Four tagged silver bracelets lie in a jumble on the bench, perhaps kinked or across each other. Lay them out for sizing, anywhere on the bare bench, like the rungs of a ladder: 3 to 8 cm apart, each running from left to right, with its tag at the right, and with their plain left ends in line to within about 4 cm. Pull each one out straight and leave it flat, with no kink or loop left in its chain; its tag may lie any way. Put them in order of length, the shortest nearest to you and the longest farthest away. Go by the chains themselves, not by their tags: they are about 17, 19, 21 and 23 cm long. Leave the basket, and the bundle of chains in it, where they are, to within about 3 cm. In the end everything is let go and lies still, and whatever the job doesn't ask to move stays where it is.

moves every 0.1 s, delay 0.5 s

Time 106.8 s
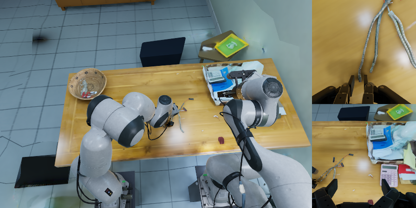C561 R591709377496588548600500507089e590660226 L508804372500600500592500461024e463648315

L501502501
L501501501
hold
hold
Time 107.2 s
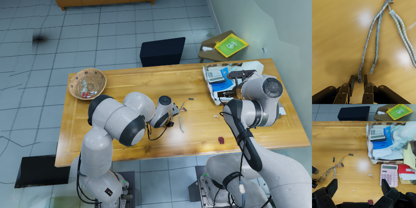C561 R591709377496588548600500507089e590660226 L508805372500600500592500461024e463649316

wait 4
L500501500500499500476
L500501500500499500476
L499501500500499500480
L499502500500499501490
hold
hold
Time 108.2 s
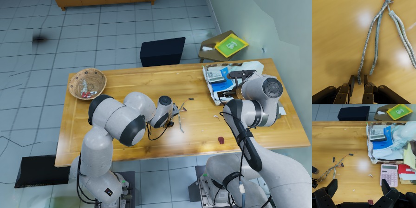C561 R591709377496588548600500507089e590660226 L509805373500600500592500461022e463649316

hold
hold
hold
hold
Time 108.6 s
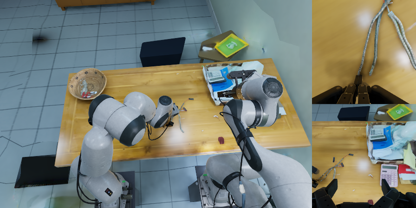C561 R591709377496588548600500507089e590660226 L509805373500600500592500461004e463649316

hold
L499487500498501501496
L499473500496501502496
L500454502492503504496
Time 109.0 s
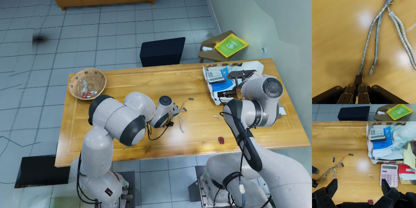C561 R591709377496588548600500507089e590660226 L509805373500600500592500462004e463649316

L501436504488505504496
L503421507486509505496
L505414508484512505496
L508415509486516504496
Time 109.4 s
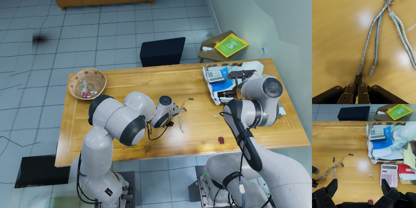C561 R591709377496588548600500507089e590660226 L509805373500600499592500462004e463649316

L510420509488520503496
L511427511490524502496
L511431513493527501496
L510433515494528501496
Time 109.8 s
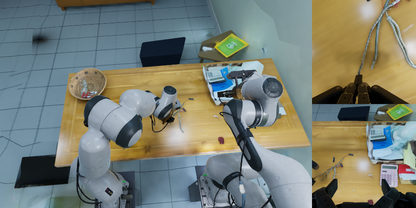C561 R591709377496588548600500507089e590660226 L508795375493599491591503459004e461646314

L510433516495529501496
L507450510496521500496
L505467504496514499496
L502482499496508499496
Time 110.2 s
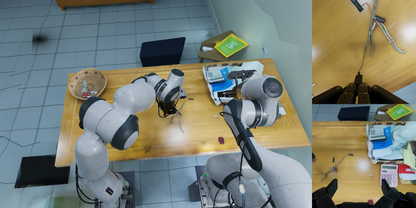C561 R591709377496588548600500507089e590660226 L510771380483597481582503443004e458644312

L500490496497506499496
L500492495497505499496
L501492495497504499496
L501491496498503499496
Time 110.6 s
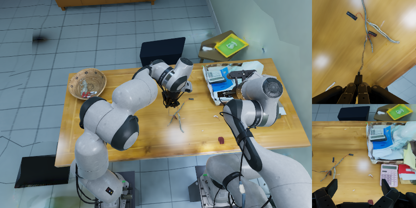C561 R591709377496588548600500507089e590660226 L513756385477596483567503426004e458644311

L501492497
L501495498
L500497497
L499498497
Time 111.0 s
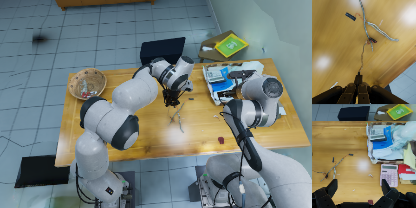C561 R591709377496588548600500507089e590660226 L513754385476595482564502423004e458644312

L499499497
L499499498
L499499498
L499500497
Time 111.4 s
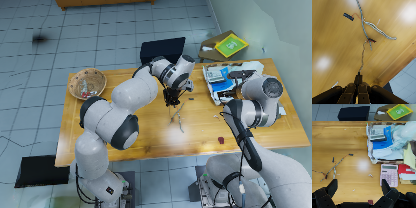C561 R591709377496588548600500507089e590660226 L513753385476595481562500422004e458644312

L499501497
L499501497
L500501498
L500501498
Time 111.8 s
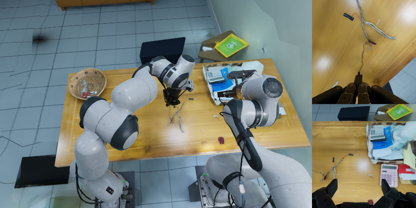C561 R591709377496588548600500507089e590660226 L513752385476595481562500422004e458644312

hold
hold
hold
hold
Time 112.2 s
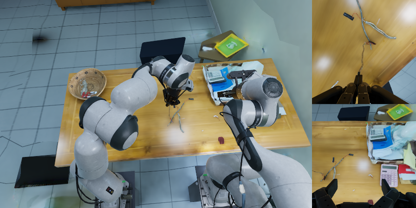C561 R591709377496588548600500507089e590660226 L513752385476595481562500422004e458644311

L501501502
L501501502
L487504507501504499496
L473508512500509499496
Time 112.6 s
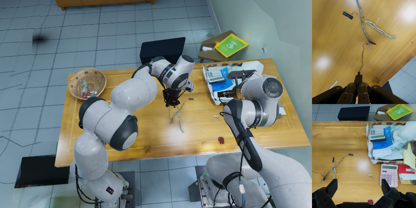C561 R591709377496588548600500507089e590660226 L513752384476595481562500422004e457644311

L460511516500514500496
L463508514501512501496
L460508514502514501496
L459508514502515501496
L455509515502517501496
L463507512502514502496
L461509510502514502496
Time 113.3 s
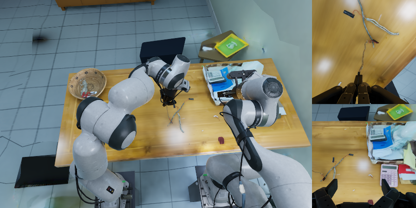C561 R591709377496588548600500507089e590660226 L507754387477595481557498418004e456643311

L460510509502516502496
L455513509502518502496
L464510506501514501496
L462510504501514501496
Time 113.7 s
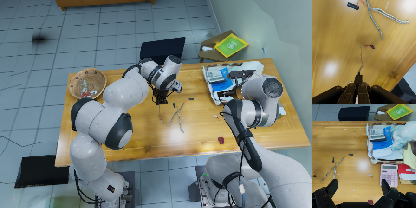C561 R591709377496588548600500507089e590660226 L496757390475596485547498412004e452642310

L461510503501515501496
L456513503502516502496
L452515502502517502496
L450516502502517501496
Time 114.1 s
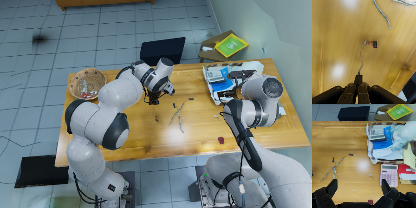C561 R591709377496588548600500507089e590660226 L485761393474596488535498406004e449640309

L451516501501516501496
L453518501501514499496
L454519501502512498496
L456521501502511498496
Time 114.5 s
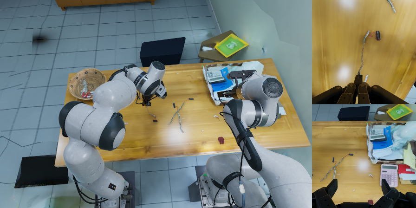C561 R591709377496588548600500507089e590660226 L474765394473596492523498403004e446639307

L457523501502509497496
L458525501501507496496
L460526501501506495496
L460528502501504494496
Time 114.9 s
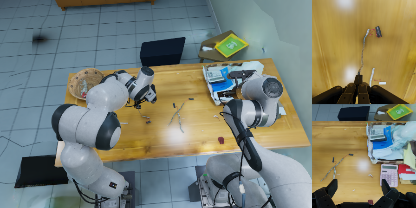C561 R591709377496588548600500507089e590660226 L462770393473596495512498401004e443638305

L462531503500503493496
L463533503500502492496
L464535504499502492496
L464536504499502492496
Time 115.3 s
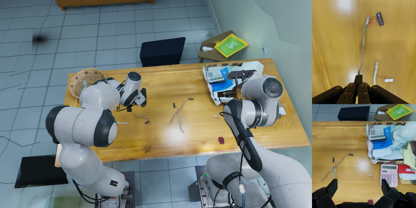C561 R591709377496588548600500507089e590660226 L447779393478598499504499400004e439637306

L464536505500503493496
L463535506500503493496
L462533505500503493496
L466530505499502494496
